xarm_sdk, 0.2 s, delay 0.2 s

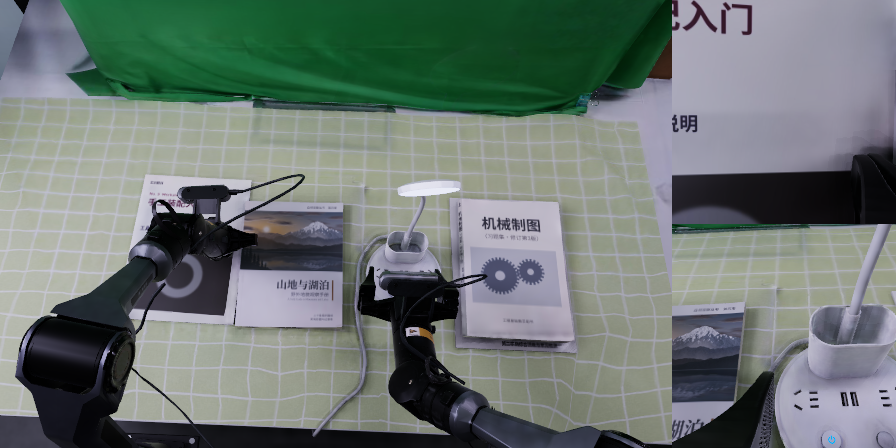R 314 -79 110, 85 5 -53, 4 -100 -4, 99. L 381 234 20, 28 -11 -95, 5 -99 14, 0. Camera 54 17 949, 38 2 -93, 8 -100 1
right.set_servo_cartesian([314.3, -79.0, 110.1, -176.2, -57.8, -0.9])
right.set_gripper_position(847)
left.set_servo_cartesian([380.6, 234.2, 20.2, 171.9, -16.0, 5.3])
left.set_gripper_position(0)

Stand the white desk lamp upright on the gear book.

right.set_servo_cartesian([316.6, -86.6, 103.3, -181.5, -59.4, 3.4])
right.set_gripper_position(850)
left.set_servo_cartesian([383.4, 235.4, 17.7, 171.6, -16.3, 5.8])
